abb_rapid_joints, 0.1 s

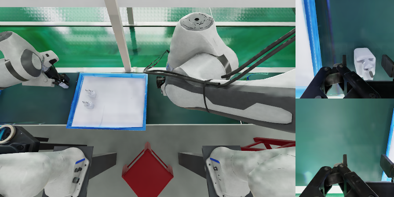R joints 19 -12 22 -148 5 136 37, 322 -105 180, -1 0 -100, 2 100 0, 61. L joints 4 13 11 -146 -8 158 24, 428 510 36, -2 -1 -100, 6 100 -1, 64. Camera 71 3 713, 36 -1 -93, 0 -100 0
T_ROB_R: MoveAbsJ [19.5,-12.3,21.5,-148.3,5.3,135.9,36.8], vmax, fine, tool0;
T_ROB_R: g_MoveTo 60.6;
T_ROB_L: MoveAbsJ [3.9,13.2,10.8,-146.2,-8.4,157.6,24.2], vmax, fine, tool0;
T_ROB_L: g_MoveTo 64.4;

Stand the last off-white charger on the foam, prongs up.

T_ROB_R: g_MoveTo 60.5;
T_ROB_L: MoveAbsJ [4.1,13.5,10.6,-146.8,-9.0,159.9,24.8], vmax, fine, tool0;
T_ROB_L: g_MoveTo 24.1;
